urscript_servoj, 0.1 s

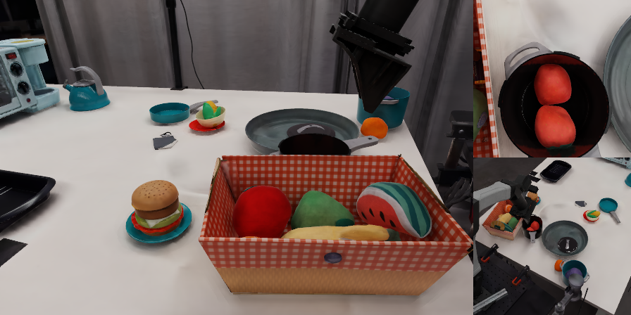R joints 8 102 82 -47 -1 -3, 379 55 168, 39 8 -92, 19 -98 0, 53. Camera 379 531 318, 37 -80 -48, -92 -39 -5
servoj([0.1399, 1.7809, 1.4366, -0.8172, -0.0218, -0.0454])
rq_move(72)

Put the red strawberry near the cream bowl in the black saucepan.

halt
